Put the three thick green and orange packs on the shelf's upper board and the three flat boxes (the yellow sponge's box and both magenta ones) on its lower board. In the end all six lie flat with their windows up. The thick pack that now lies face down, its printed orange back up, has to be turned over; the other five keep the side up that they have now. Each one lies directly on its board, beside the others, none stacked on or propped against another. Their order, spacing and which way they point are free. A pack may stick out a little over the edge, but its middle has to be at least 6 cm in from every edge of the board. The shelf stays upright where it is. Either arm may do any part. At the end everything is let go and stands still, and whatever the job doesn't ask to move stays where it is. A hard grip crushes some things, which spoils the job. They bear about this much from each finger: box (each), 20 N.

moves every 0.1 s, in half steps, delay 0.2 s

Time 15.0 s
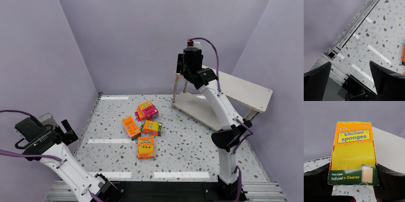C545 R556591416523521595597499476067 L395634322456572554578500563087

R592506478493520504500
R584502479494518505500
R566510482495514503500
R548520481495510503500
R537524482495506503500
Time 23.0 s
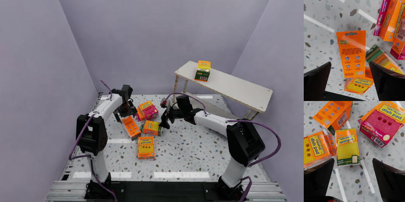C545 R512665375417548527532502595087 L458669380487596525587499549087

R467526484503480505500 L510504501496498505500
R470526483503480505500 L510504501496498507500
R472526483503482505500 L509504498496498507500
R474522484501482504500 L505502497496498507500
R475518486501484504500 L502502494496500505500
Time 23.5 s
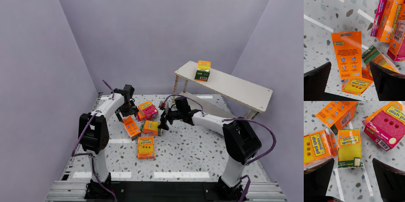C545 R510668374415547523527501596087 L460670381487596525587499550087

R476514489501486504500 L498500493496500505500
R478512489501488504500 L497500495496500505500
R478510489501488504500 L500500494496500505500
R478510491501488504500 L499500496496500505500
R480510490501490504500 L499500496
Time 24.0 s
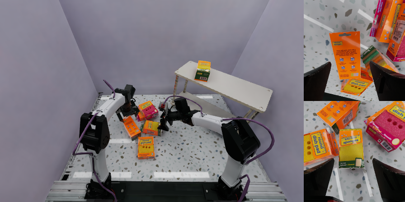C545 R509669373414547521524501597087 L460670381486596525587499550087

R487506494501494502500 L499500496
R494496498
R498494501
hold
hold
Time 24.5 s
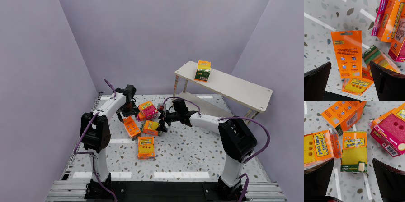C545 R507670372412545517520501598087 L460670380484596523587502550087

hold
R501502502
R500506506
R494520507
R487534509
R485542508
R486546504
R490544505
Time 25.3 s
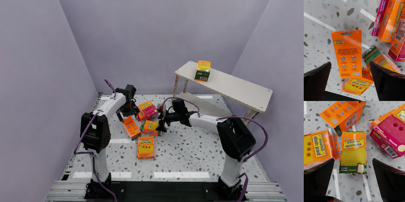C545 R505673373412545517519501598087 L460670380484596523587502550087

R489544507
R491546510
R491546508498506499500
R494540507498506499500
R496530507498508499500
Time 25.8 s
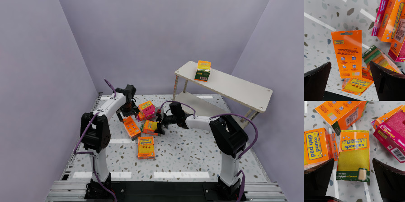C545 R502680373412544515517501598087 L460670380484596523587502550087

R498524508499508498500
R498522508499508498500
R500528508497508497500
R500532508497508497500
R502532507495508496500
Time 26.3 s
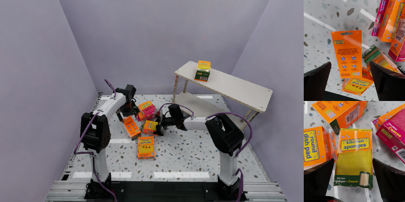C545 R501683373411543515517500599087 L460670380484596523587502550087

R502524507497508497500
R503516505497508497500
R505512506497508497495
R505514506497508495495
R507514504497508495490
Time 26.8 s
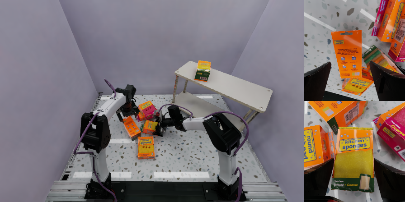C545 R500685373411543515517500598086 L460670380484596523587502550087

R505514504497506497490
R506512502497504497490
R503506503498502499490
R501502502498502499490
R502502501498502499490
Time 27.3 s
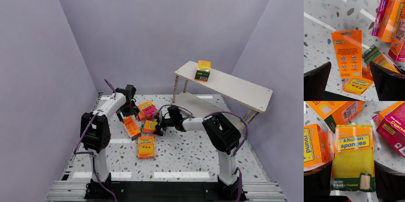C545 R501687374412545517520501598070 L460670380484596523587502550087

R502502501498500499490
R502502501498500499495
R502502501499500498495
R502502499499500498495
R502502501500500500505
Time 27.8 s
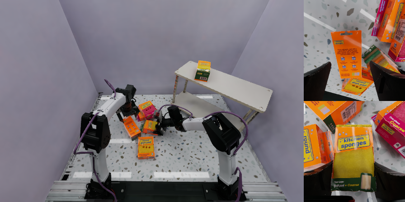C545 R501687374412545518521501598068 L460670380484596523587502550087

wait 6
R498472499499500498500
R498442499
R501414496497508495500
R504386495498514493500
R504368493502516494500
R501350496505522497500
R506346493507526496500
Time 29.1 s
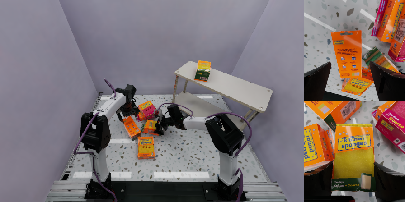C545 R503682372417552519526506597067 L460670380484596523587502550087

R513362491506528495500
R522366488504532495500
R529368488504534495500
R531376488506534495500
R536372490507534498500
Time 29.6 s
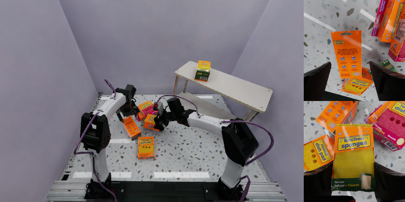C545 R505665370424557531540504591067 L460670380484596523587502550087

R541368489509536498500
R543374490509534498500
R547372489510536501500
R552370488510536501500
R554378487510534501500
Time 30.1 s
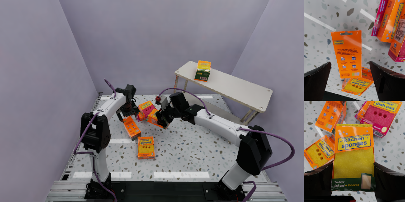C545 R512650369435562544557501582067 L460670380484596523587502550087

R560374489511534503500
R562376487511534503500
R562380487511532503500
R568380489511532503500 L496502499500498500500
R574380491513532504500 L495504496500496500500
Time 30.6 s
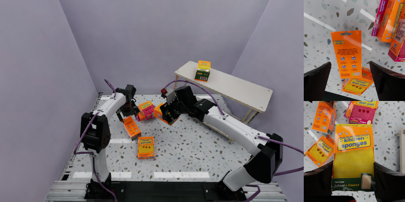C545 R521636367446564555571498570067 L460670380484596523587502550087

R574388489513530504500 L493506496500494500500
R583388489513532506500 L493510494500494500500
R587388489513534506500 L492514491500494500500
R583390488513532506500 L491516489499494502500
R586392484515532507500 L489524486498494501500
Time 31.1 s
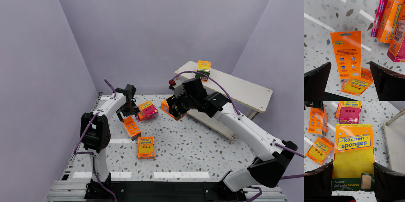C545 R532623366457564564581496559067 L461670381485596525586501551087

R589394481515532507500 L489526486499494502500
R588400479515532507500 L489526488
R590398479515532507500 L491524489
R590400477515532507500 L490514493
R589406477515532507500 L492510493
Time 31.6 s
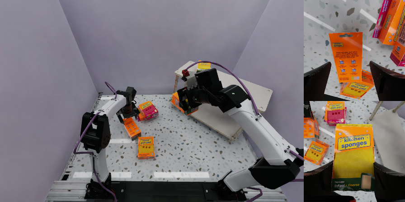C545 R544610365468562572589495544067 L460675380484596523585501552087

R593410476515532507500 L490508491
R594416474513534506500 L489506488
R591420475513532506500 L489506488
R592422480515534507500 L489508488
R591432488513536506500 L489510488
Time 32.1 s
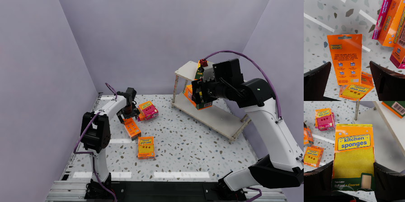C545 R560597363480558579596495528067 L461676381485596524585500552087

R586444493511534505500 L489510488
R586448507511536503500 L490508493
R587452516513538504500 L489510495
R574456518513534504500 L489508495
R572464530513534504500 L489510497
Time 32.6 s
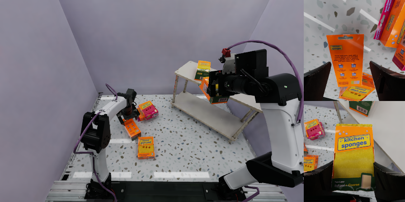C545 R575589364495554584600497508067 L460678380484596523585501552087

R571468540515536505500 L489512497
R566468543516534503500 L489514497
R568474552518536503500 L489516497
R565472561520536502500 L489516497
R570472567523538501500 L487520494
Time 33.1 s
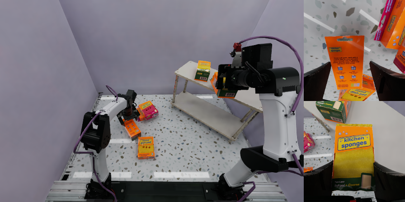C545 R587590372511555583599497489067 L460680380485596524585500552087

R558466557523532501500 L487518494
R555474560525530499500 L487520496
R552476555527528500500 L487520496
R553478554528528498500 L487522496
R544470541528524498500 L485522493
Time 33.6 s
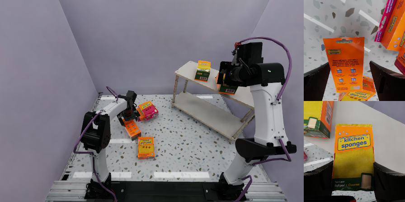C545 R596595383525555580596496473067 L461681381485596525585500552087

R534468533528520498500 L485524495
R527474527525514499505 L485526495
R525480520523512499500 L485526495495498503500
R524476509523510499500 L485526493495498503500
R520476498519510499500 L485528493495498503500
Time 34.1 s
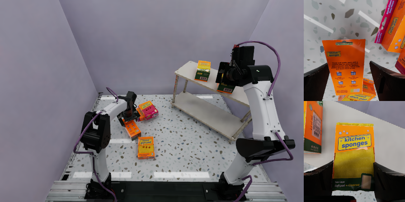C545 R600600391532552579594496465066 L460683381485595526585499552087

R520484498515508500500 L488530492495498503500
R520490498513508500500 L488530492495498503500
R520496498511508499500 L488530492493498504500
R518498497508508500500 L488528492493498504500
R518502497504508499500 L488526492494498505500
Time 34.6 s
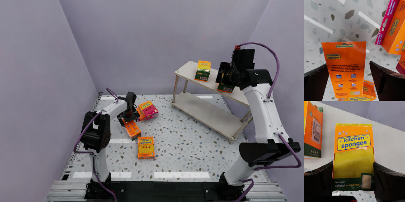C545 R601599392532547582593499464066 L460684381485595526585499553087

R516504496502506501500 L488522492495498503500
R516504494502506501500 L488518492495498503495
R514506494 L488516492495498503495
R514504494500506500521 L488516492495498503490
R514504494500506500521 L488516492495498503490
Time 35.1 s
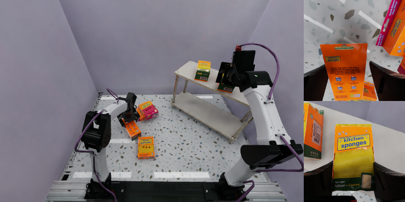C545 R601599392533545583593500463066 L460686381485596525585499553083

R513502491500506500517 L490514493495500503490
R508494494 L495508496497500503490
R504486495 L498502499499500502490
R504482495506502500500 L498498499501500502490
R504482495506502500500 L498498499501500502490
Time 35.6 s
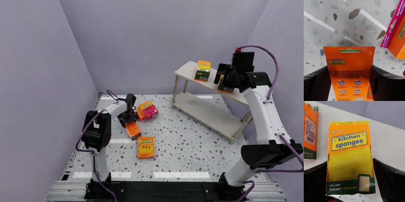C545 R602602392534548581592499462086 L459688380484596523584501554067

R501484496 L498498499501500502490
R501484496 L500498500502500501495
R501484496 L500498500500500500495
R501486498 L500498500500500500495
R500488500 L500498500500502500505
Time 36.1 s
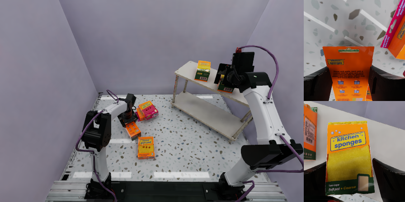C545 R603601391535547581592499461086 L459688380484596523584501554066

R499492502
R499496504
R499496504
hold
hold
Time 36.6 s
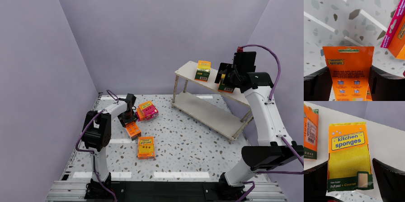C545 R603600391535546582592500461086 L459688380484596523584501554066

hold
R493480488 L500472500
R489462476 L499448502499500502500
R477438451 L519412508506504487500
R470438433 L537380515515506471500
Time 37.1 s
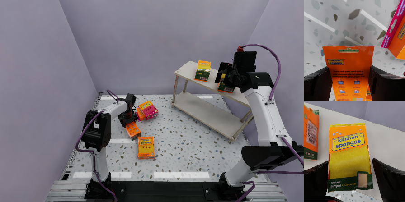C545 R603597390535544583592501460086 L458687380483596522585503553066

R449476426490500505500 L549390519520510462500
R439518425486500511500 L553404512521510458500
R436548428483502514500 L550422513520510460500
R431554446494504525500 L556434515521512458500
R426548467508506536500 L559438518522516454500
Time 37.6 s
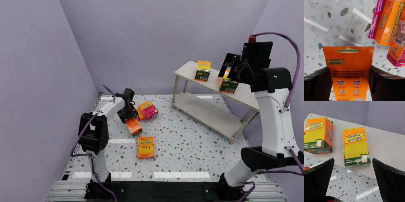C545 R594585379533539586592507461086 L463675381496596529586489550066

R421552486516506543500 L564440517525518451500
R415548506523504547500 L564436515528520448500
R409542512527502548500 L564434515528520448500
R407536512527500548500 L566432516528522448500
R426522511524500539500 L557436517525518458500
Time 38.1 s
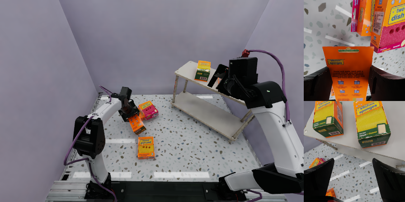C545 R580594372525540588588529462086 L470670382518591536584467543066

R425520507523496536500 L554438514525518458500
R424524504523494536500 L553438510523518457500
R427530501518492530500 L550438509522518461500
R420532495517490532500 L552432509523518459500
R418530494519488533500 L554430508524518455500
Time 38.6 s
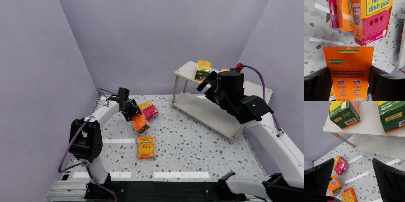C545 R565600371513532594580553471086 L476667383537583541579449534066

R425534492518488530500 L551434505522518456500
R423538485518486530500 L553430505522518454500
R424536483521488534500 L558422507523518453500
R436532485517490528500 L553424505520516456500
R436538483519490533500 L557416505521518452500
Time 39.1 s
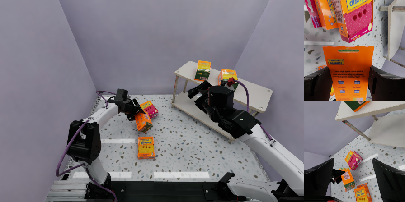C545 R552606368500523597570569483086 L482664384553573544571434524066

R439542481520490537500 L563408505522520448500
R450538485516492530500 L554416502520518456500
R448540486515490532500 L556410500521520452500
R450536491519490539500 L561402500521522450500
R445556488518488545500 L570396496525526445500
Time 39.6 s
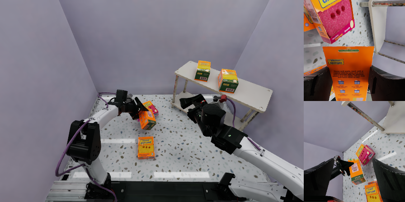C545 R543614364491512599556582495086 L489658385567560544559421517065

R443562487517486549500 L575388495526528443500
R447546490517484553500 L578386492526530443500
R450540493518484558500 L579386488526532443500
R459540490515482555500 L572394484524534447500
R463532485514480550500 L562410481520532454500
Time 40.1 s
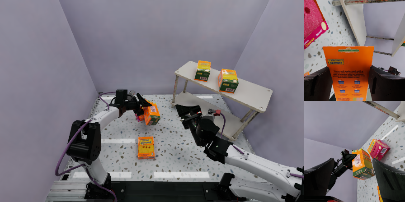C545 R536626362485499599532595505086 L498646387582535545538407504065

R468520480512480543500 L552424480516530461500
R467508490510480535500 L542434477514528467500
R466508500507480525500 L535444475513526472500
R469512507506482516500 L528452475511524476500
R470520510502482509500 L525460474510520480500
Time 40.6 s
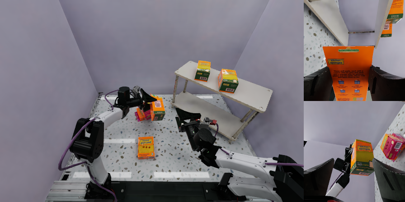C545 R533629362482487598505599514086 L506636387591514539519402493065

R476524511500484506500 L522466475507520483500
R478524512501486504500 L522468475507520485500
R476524511499486504500 L522470475507520485500
R476524510500486500500 L519474479508518488500
R478520504499488498500 L517476480507516490500
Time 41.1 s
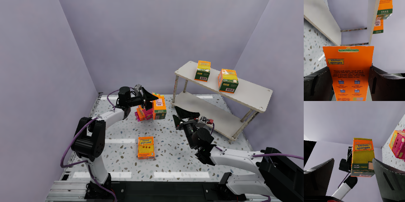C545 R532629365480483597496599516086 L508632386593506535511401489065

R479516500499488496500 L512480481506514493500
R480518498497488495500 L510484482504514495500
R480520498497490495500 L510488482504514495500
R482520499496490493500 L510488482504514495500
R484520499496492493500 L509488484504512495500
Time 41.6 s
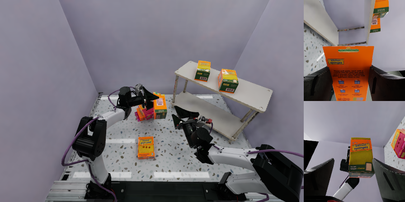C545 R531629365479482596494598517086 L509631385594503533508401488065

R488516498497494495500 L505490489503508497500
R494514500497496495500 L504492495
R498512501 L500494500
R502506501 L499496502
R502506501 L499498504
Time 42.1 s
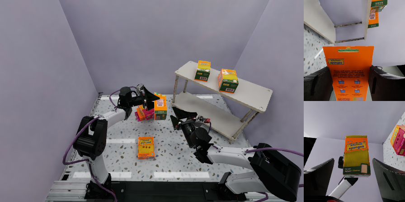C545 R529631365474483595495599516086 L511630383596501528505401486065

R502506501 L499498504
R502504501 L499498504
R502504501 L499498504
R502504501 L499498504
hold
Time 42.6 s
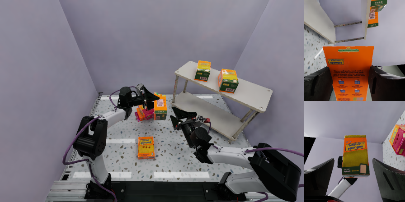C545 R529632365474484595496599515086 L511630383596501528505401486065

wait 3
R503502503500508500500
R502504507500516500500
R486504512500514500500
R470498516502508501500
R460482515505504504500
R460462515508502507500
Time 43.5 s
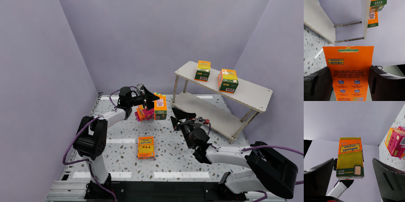C545 R528637367478489597500599512086 L511629383596501528505401486065

R456458514510502509500
R454460515508502509500
R452466515506502508500
R448470512507500506500
R446474505505496504500
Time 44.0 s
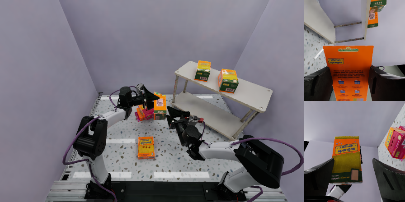C545 R522635371481487597500599513086 L510629384596501529505401486065

R452478500505494504500 L506500495
R452478498506492502500 L507500492
R451480496506490502500 L507500490
R445480496504488499500 L507502490
R440482492504486499500 L507502490
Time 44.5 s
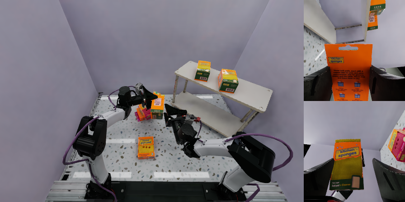C545 R520634374486486598498599514086 L509629385595501531505401486065

R436482491504482499500 L507502490
R435486489503480497500 L507502490
R436488485503478497500 L507502490
R434490482504478495500 L507502490
R435492480502478494495 L507502490
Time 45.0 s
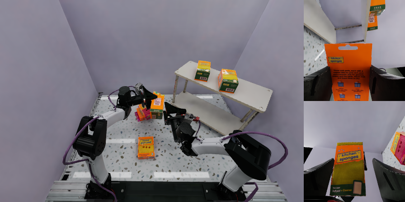C545 R519632375490485598496599515086 L509629385595501531505401486065

R437494481502478494495 L507502490
R437494481502476492490 L507502492
R437498481502476492490 L507502492
R437500481500476492490 L507502492
R439504481501476490490 L507502492
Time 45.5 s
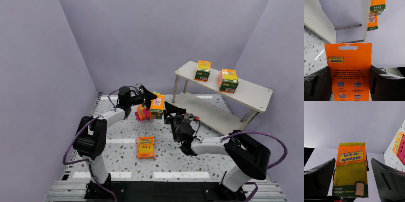C545 R519631375490484598494599516076 L509629385595501531505401486065

R439508481499476489490 L507502492
R441510482499476489490 L507500490
R441510482499476489490 L507502492
R441510482500476487495 L507502492
R441510482500476485490 L507502490
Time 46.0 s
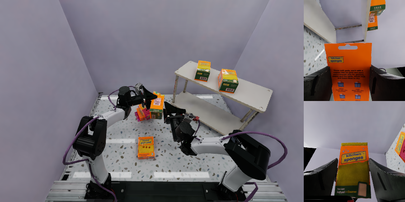C545 R519630375490483598492598516066 L509629385595501531505401486065

R441508480500478485490 L507504490
R441508480500478485495 L507504490
R441508480501476484490 L507506490
R441506480500476485490 L507506492
R441506480500476485495 L507506492
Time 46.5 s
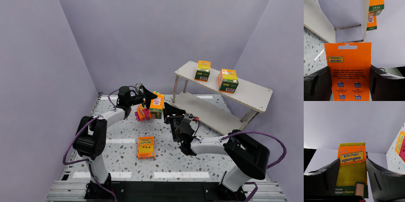C545 R519630375491484598492598516058 L509629385595500531505401486065

R441506480501476484490 L507508492
R441504480503476484492 L507510490
R441504480502476486495 L507508490
R441504480502476486495 L507510492
R441502480502476486505 L507510490
